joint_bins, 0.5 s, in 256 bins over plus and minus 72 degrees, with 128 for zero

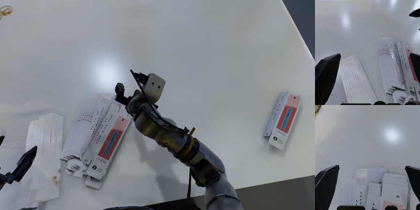R joints -51 -12 31 -6 97 6 -73, 380 18 105, 76 27 -59, -25 -72 -65, 82. L joints 17 56 71 -31 -61 67 -44, 232 273 184, 87 -38 -30, -38 -92 5, 82. Camera 88 -28 653, 41 -5 -91, -11 -99 0

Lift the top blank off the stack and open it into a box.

123 138 140 129 141 113 104 255 128 128 128 128 128 128 128 255
